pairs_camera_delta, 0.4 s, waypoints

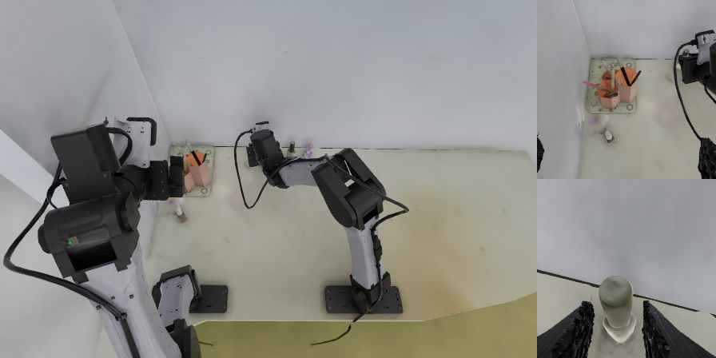R -33 -112 989, -24 -43 87, 97 -20 16, 33. L -212 -26 551, -2 -33 94, 100 3 3, 94. Camera 856, 3 -52 -85

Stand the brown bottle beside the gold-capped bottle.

R: position x=-96 y=+98 z=-100 rotation rx=-0.2 ry=-12.6 rz=-20.9 grip=+1 | L: position x=+0 y=+0 z=+0 rotation rx=+0.0 ry=+0.1 rz=+0.0 grip=+1
